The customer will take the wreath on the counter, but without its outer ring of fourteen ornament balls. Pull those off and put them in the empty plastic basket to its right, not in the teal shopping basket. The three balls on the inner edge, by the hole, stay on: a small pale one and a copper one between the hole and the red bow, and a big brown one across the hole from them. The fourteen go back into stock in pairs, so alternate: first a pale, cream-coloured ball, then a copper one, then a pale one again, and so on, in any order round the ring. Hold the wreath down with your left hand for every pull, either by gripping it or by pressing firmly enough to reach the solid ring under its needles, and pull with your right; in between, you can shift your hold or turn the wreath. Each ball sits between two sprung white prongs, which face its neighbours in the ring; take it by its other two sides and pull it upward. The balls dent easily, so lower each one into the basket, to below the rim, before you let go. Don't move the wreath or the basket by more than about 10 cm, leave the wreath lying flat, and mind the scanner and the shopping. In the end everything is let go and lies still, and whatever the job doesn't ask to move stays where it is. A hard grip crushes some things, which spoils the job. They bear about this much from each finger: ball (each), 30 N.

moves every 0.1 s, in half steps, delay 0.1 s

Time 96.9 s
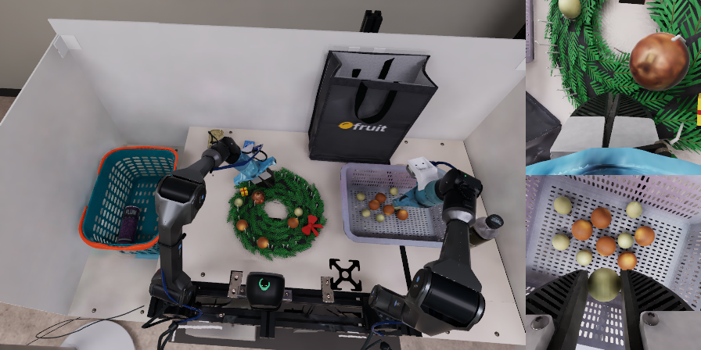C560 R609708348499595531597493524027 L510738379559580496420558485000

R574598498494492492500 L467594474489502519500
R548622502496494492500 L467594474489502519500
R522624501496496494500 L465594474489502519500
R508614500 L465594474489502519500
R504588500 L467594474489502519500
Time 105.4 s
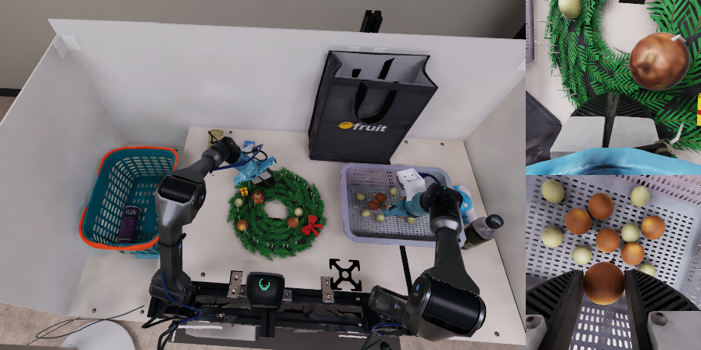C560 R606720346504595531597489520034 L510738379559580496420558485000

R516596503490506503500 L467594474489502519500
R508574502 L467594474489502519500
R506558504 L467594474489502519500
R504534504500502500517 L465594474489502519500
R502518504502500500517 L465594474489502519500
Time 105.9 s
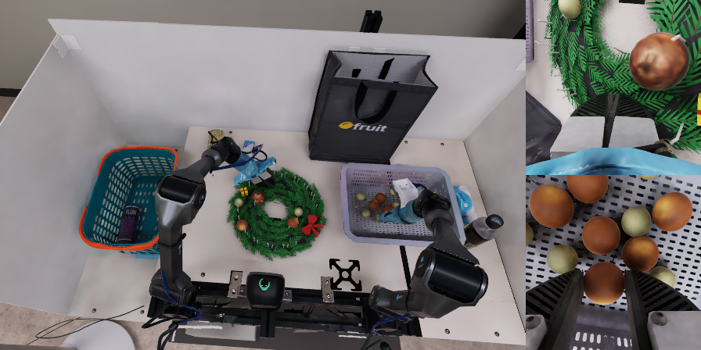C560 R609736346504597526598492517037 L510738379559580496420558485000

R502508502500500500511 L467594474489502519500
R502506502 L467594474489502519500
R502504500 L467594474489502519500
R502504500 L467594474489502519500
L467594474489502519500
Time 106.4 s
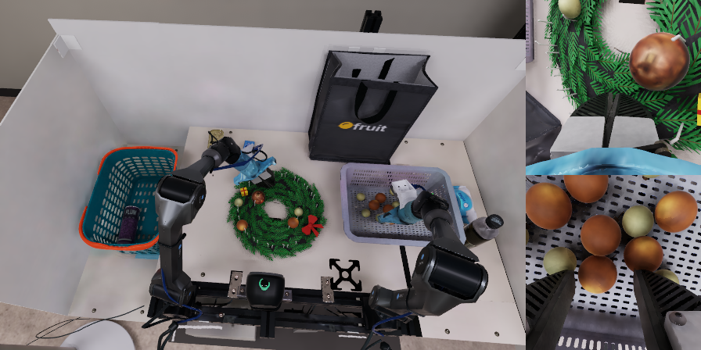C560 R609738346504596526598492517050 L510738379559580496420558485000

L467594474489502519500
L467594474489502519500
L467594474489502519500
L465594474489502519500
L465594474489502519500
L467594474489502519500
R500478500 L467594474489502519500
R500458500 L467594474489502519500
R496418500502502502500 L467594474489502519500
R494384500504504504500 L467594474489502519500
R470376498506506506500 L467594474489502519500
